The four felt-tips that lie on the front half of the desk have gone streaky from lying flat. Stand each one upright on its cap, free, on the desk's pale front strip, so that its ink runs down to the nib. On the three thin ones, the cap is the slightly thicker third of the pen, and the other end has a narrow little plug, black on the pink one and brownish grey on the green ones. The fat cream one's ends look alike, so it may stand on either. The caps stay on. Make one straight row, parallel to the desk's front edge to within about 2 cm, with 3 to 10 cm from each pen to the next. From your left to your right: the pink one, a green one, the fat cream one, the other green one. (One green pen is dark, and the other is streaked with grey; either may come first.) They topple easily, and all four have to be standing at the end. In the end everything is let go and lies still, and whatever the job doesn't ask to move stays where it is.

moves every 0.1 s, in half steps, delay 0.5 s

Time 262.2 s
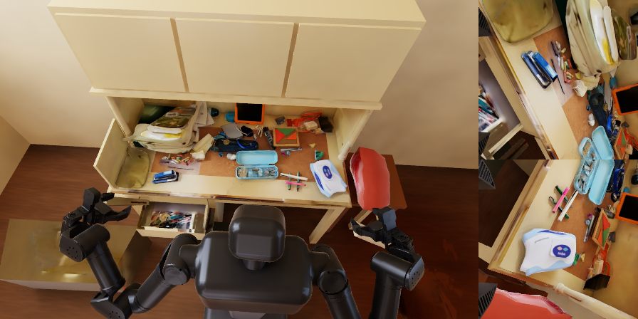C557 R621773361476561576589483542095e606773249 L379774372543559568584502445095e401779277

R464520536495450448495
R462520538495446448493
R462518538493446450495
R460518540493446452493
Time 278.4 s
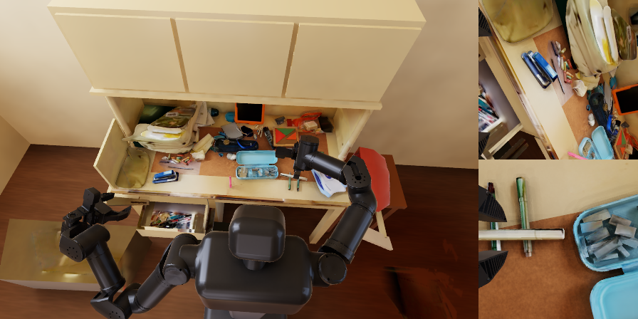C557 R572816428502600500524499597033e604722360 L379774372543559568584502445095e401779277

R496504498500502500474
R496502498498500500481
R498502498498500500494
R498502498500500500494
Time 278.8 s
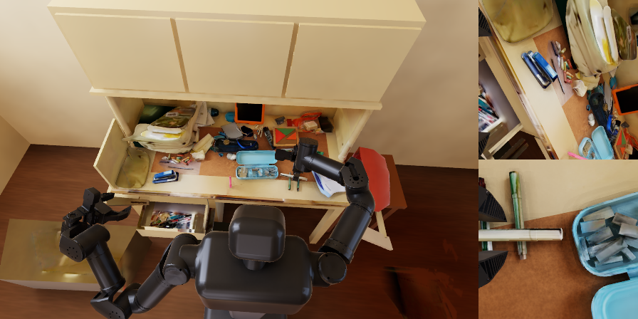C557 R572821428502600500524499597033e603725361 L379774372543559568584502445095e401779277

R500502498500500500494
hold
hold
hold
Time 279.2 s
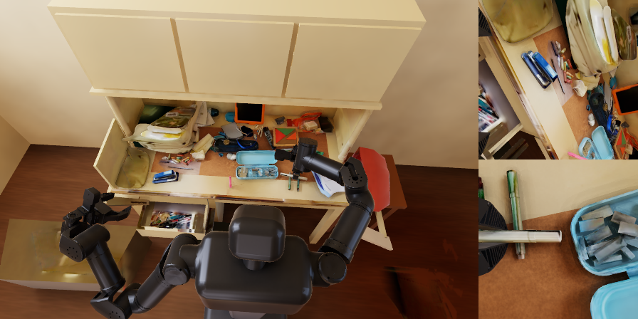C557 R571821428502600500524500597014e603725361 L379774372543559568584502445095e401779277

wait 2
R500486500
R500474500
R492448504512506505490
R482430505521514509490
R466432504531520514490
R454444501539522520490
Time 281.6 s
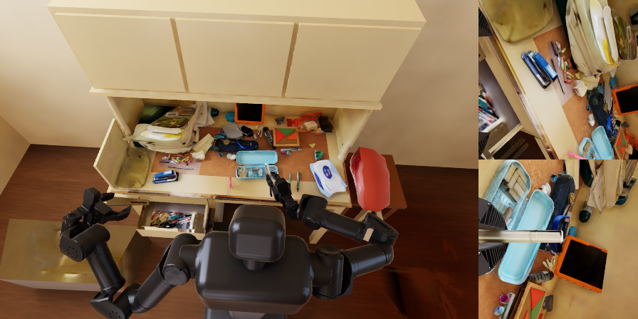C557 R534798418465527590590484540014e627762323 L379774372543559568584502445095e401779277

R500516502
hold
hold
hold
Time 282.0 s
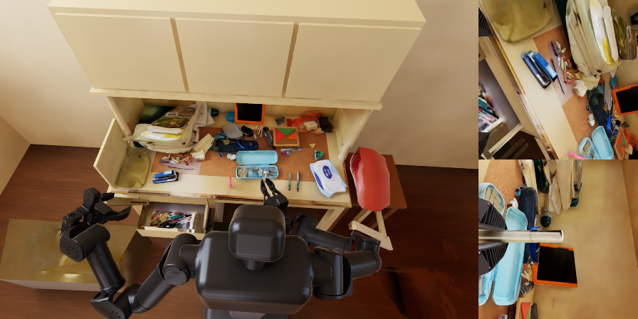C557 R528803413463501593593500537014e620776317 L379774372543559568584502445095e401779277

hold
hold
hold
R500504500
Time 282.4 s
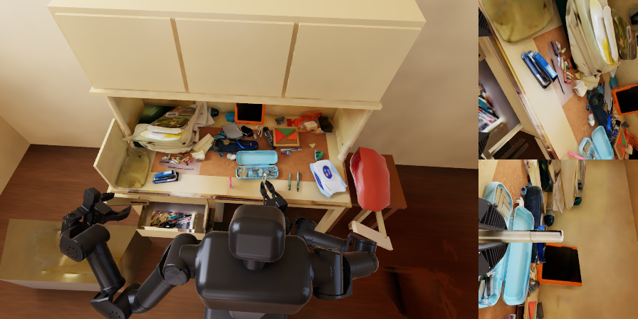C557 R528806413464500593593500536014e618779316 L379774372543559568584502445095e401779277

R500510500
R500512500
R500512500
R500506500500500500514
hold
R502500498500500500509
R502500496
R505502486498500500512
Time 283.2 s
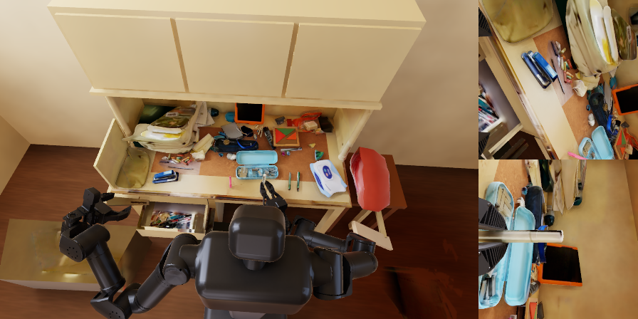C557 R528808414464500593593500536014e617779316 L379774372543559568584502445095e401779277

R511502475498500500512
R516502461500500500509
R519500453
R514500461
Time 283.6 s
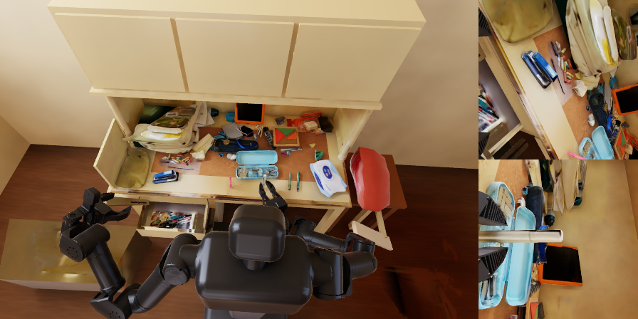C557 R528808414464499593593500536024e617779316 L379774372543559568584502445095e401779277

R508496473
R505494488
R504498496
hold
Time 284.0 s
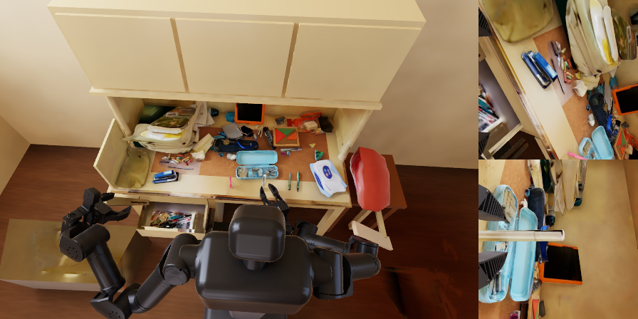C557 R531808408464500593593500536035e620778313 L379774372543559568584502445095e401779277

hold
R502500500497500490500
R504502502497500482500
R511498509496498466500
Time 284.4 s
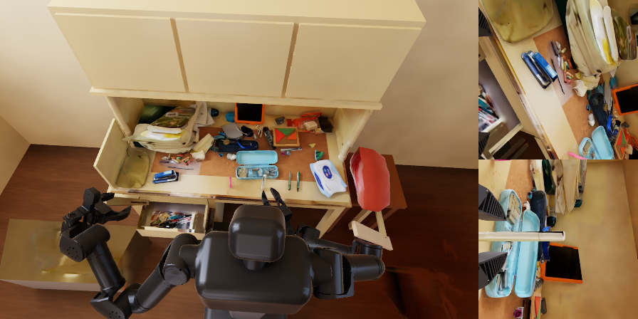C557 R532808403464500593593500536036e622776311 L379774372543559568584502445095e401779277

R517500511493496450500
R527490514490492440500
R531490514488488435500
R533484518490482432500
R535482520490478434500
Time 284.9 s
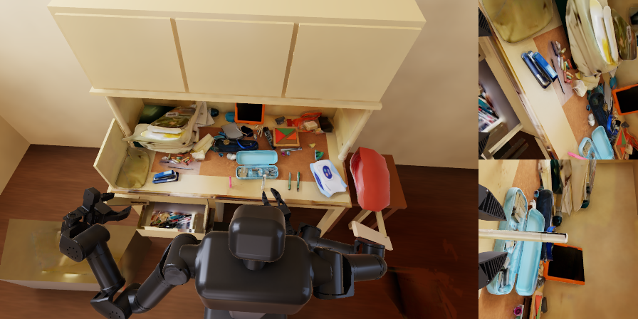C557 R533809403464506593593491537036e624773312 L379774372543559568584502445095e401779277

R539480524490474436500
R539482524488470437500
R543480523488466437500
R541480524488464441500
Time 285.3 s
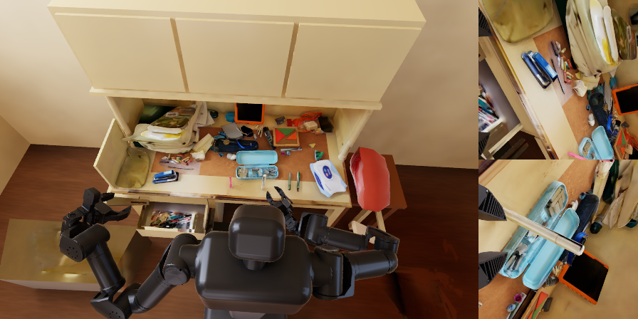C557 R539811405466532588576455546036e631761316 L379774372543559568584502445095e401779277

R545482523487462443500
R547488521483458445500
R552488525483456447500
R554488527481454449500
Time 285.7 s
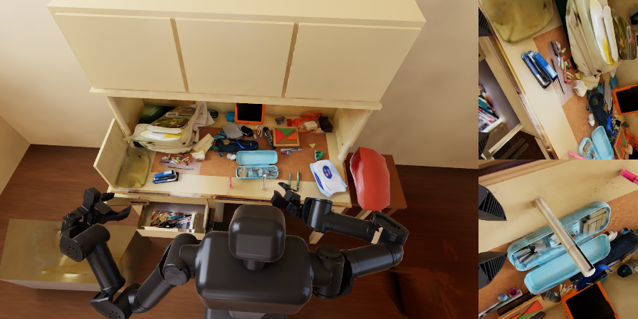C557 R547810409469557576536433565036e633749322 L379774372543559568584502445095e401779277

R552486529479450453500
R552482531479448457500
R552482533480448461500
R550482533478446465500
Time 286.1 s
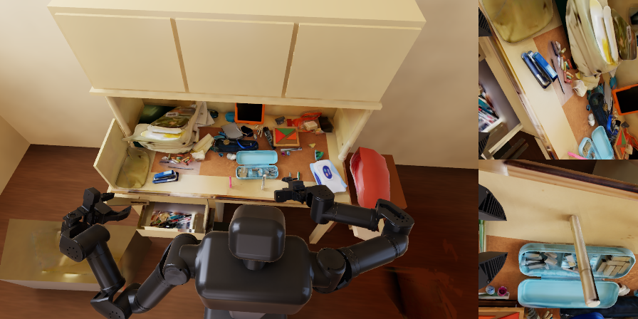C557 R555808412475577559484437576036e633737328 L379774372543559568584502445095e401779277

R548486533474444469500
R546488531472444474500
R538494528475450479500
R530500524477456483500
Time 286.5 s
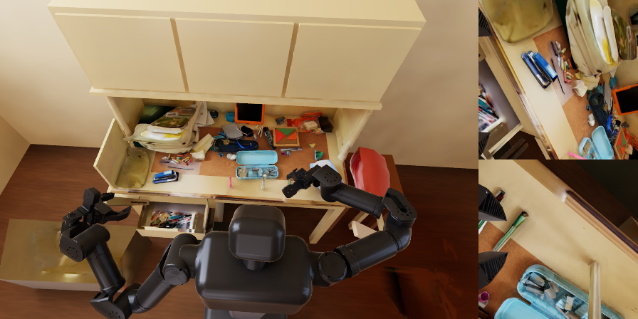C557 R564807415485592536437463568036e631728333 L379774372543559568584502445095e401779277

R519506517485470489500
R513510511494482494500
R508508504496492498500
hold
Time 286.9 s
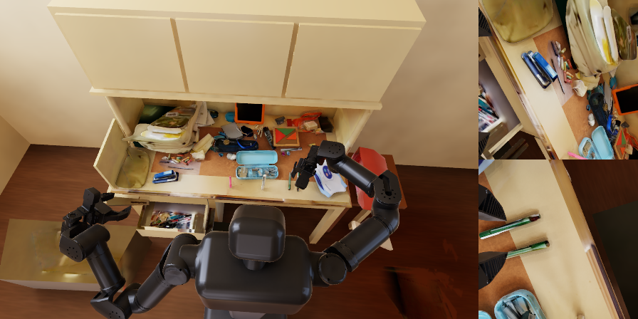C557 R572805419494599511408491537036e621722347 L379774372543559568584502445095e401779277

hold
hold
hold
R500512502
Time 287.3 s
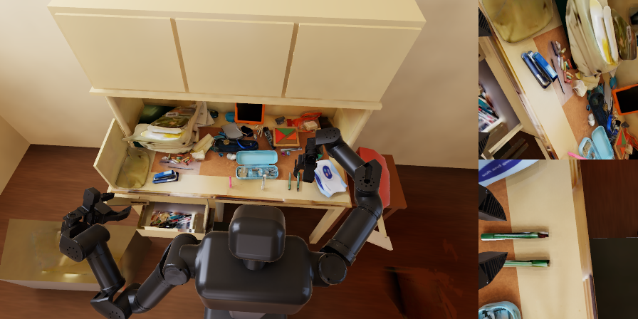C557 R576806421500600501401500517036e609722357 L379774372543559568584502445095e401779277

R500522502
R502546500
R502566502
R500562500
R500548500
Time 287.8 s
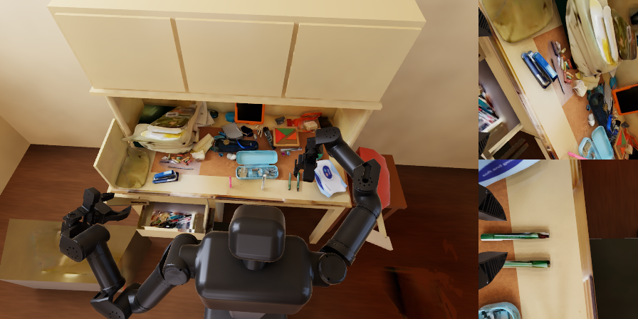C557 R576806421500600501401500517036e608723358 L379774372543559568584502445095e401779277

R500530502
R500522502
R500514504502500500491
R502510502502500500491
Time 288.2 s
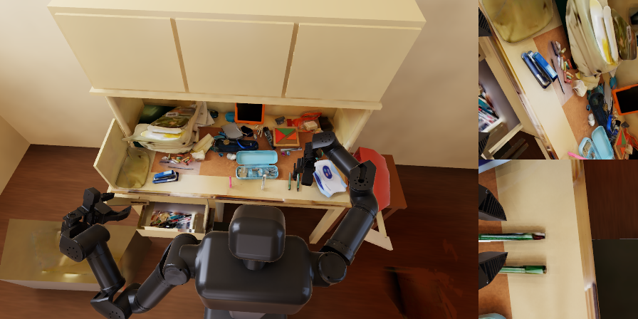C557 R576816422500600501401500517036e606727359 L379774372543559568584502445095e401779277

R500504500500500500472
R500502500500500500476
R500500500500500500485
hold
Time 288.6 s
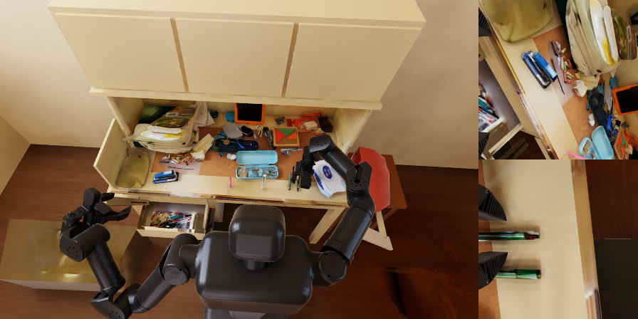C557 R576823422500600501401500517035e605730360 L379774372543559568584502445095e401779277

hold
hold
hold
hold
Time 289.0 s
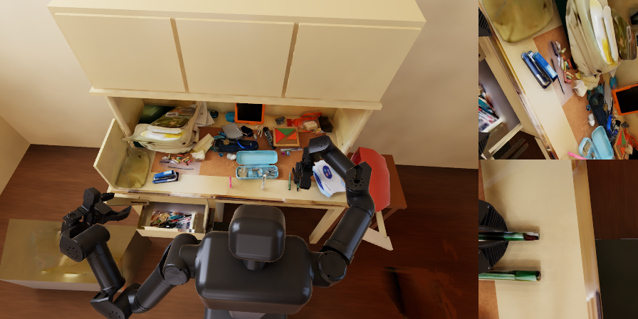C557 R576823422500600501401500517011e605730360 L379774372543559568584502445095e401779277

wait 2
R500482502
R500466502
R492436508504506500490
R487416511508512502490
R473406518520532507490
R461406522531552512490
R449418515533556518490
R441430514533556522490
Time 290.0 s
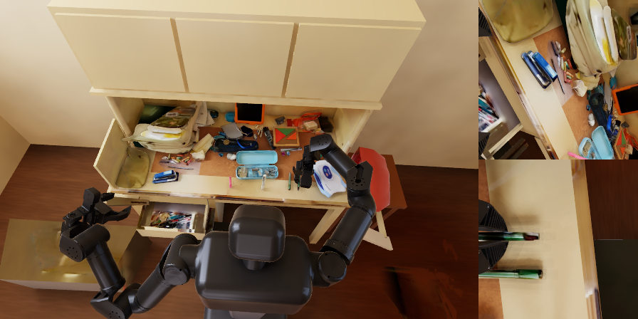C557 R576819422500600501402500518011e607728358 L379774372543559568584502445095e401779277

R439442512532556526490
R437446512532554530490
R438454508528554532490
R436458506528552536490
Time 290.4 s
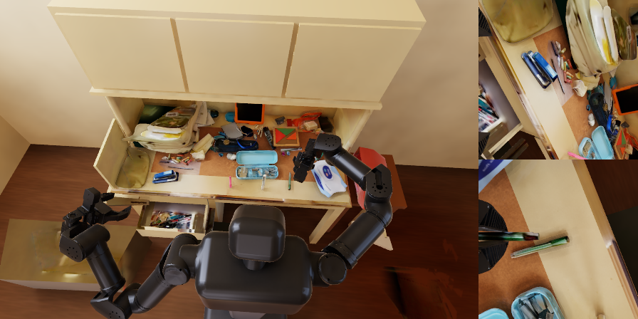C557 R571801427498598518412489546011e617721350 L379774372543559568584502445095e401779277

R434462504528550540490
R434466500527546544490
R434468500525544549490
R434468500525544551490
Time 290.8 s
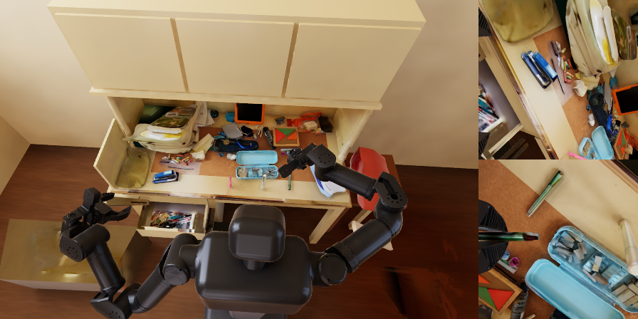C557 R560789431492590543445460573011e624722343 L379774372543559568584502445095e401779277

R434470498525540555490
R436476494524530561490
R465490492510522535490
R471488492508526536490e475510516
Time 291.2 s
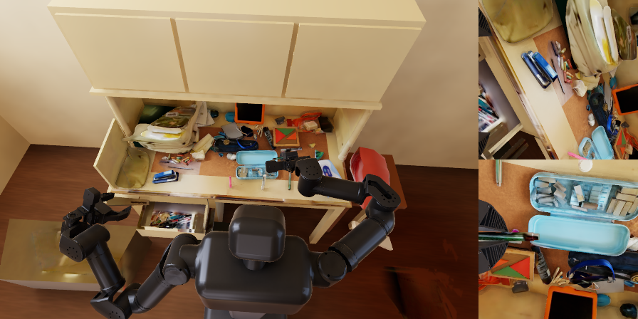C557 R549781433488575565491434574011e620731347 L379774372543559568584502445095e401779277

R458460499521536553490e448564503
R439456490526540575490e438616472
R433468480527540589490e441638443
R438482476526536595490e457634416
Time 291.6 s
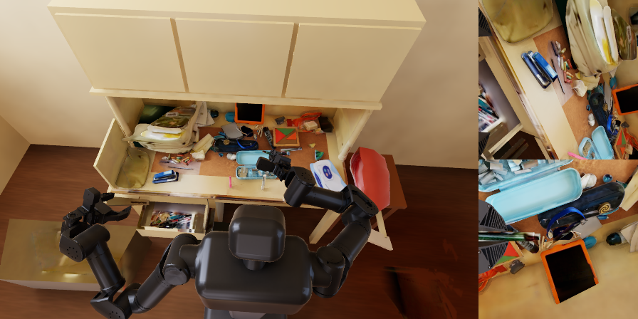C557 R536776433481556580534427559011e610755350 L379774372543559568584502445095e401779277

R446506469519524583490e471608410
R448518463516512571490
R445524457518506569490
R449566445511502551490
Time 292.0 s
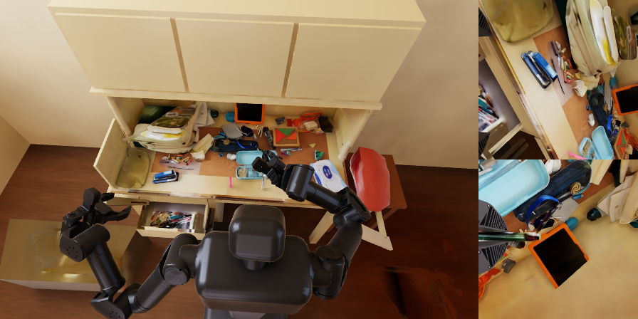C557 R527771433480539590564435542011e605764348 L379774372543559568584502445095e401779277

R450600435506500532490
R465626444501500514490
R479642455
R495626476e505502486
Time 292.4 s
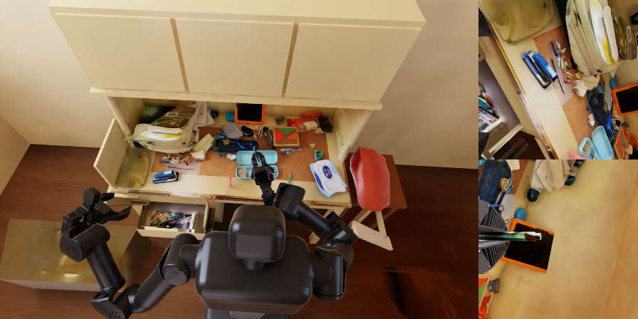C557 R516768428481508598596481521011e598786330 L379774372543559568584502445095e401779277

R497606488e502498506
R502568500
R500546500
R498518500
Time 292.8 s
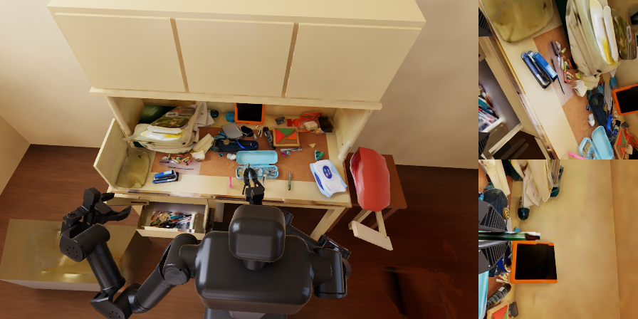C557 R508787417481498598598500519011e594795315 L379774372543559568584502445095e401779277

R498508500e503496510
Re505496512
R500498502
hold
